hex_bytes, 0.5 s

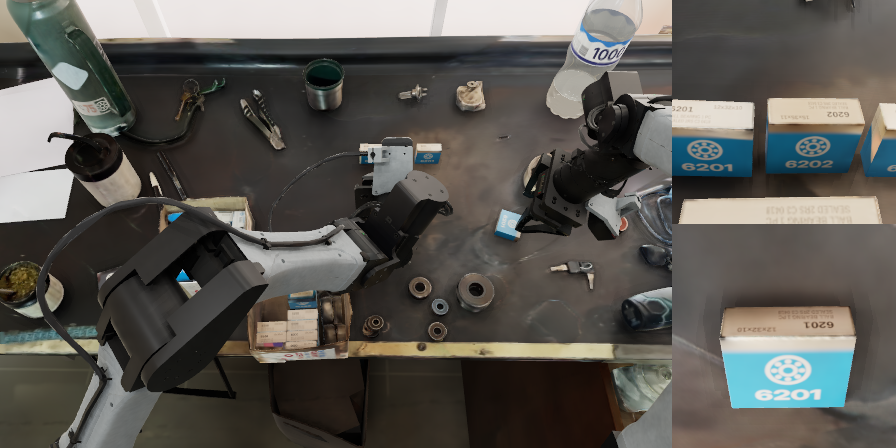R 277 641 383, -32 94 13, -37 0 -93, 64. L 69 635 446, 8 40 91, 99 -9 -5, 35. Camera 708, -3 87 49, 100 3 0

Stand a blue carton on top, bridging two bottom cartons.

80080080080080080058182E83A87F7DD844829B0A
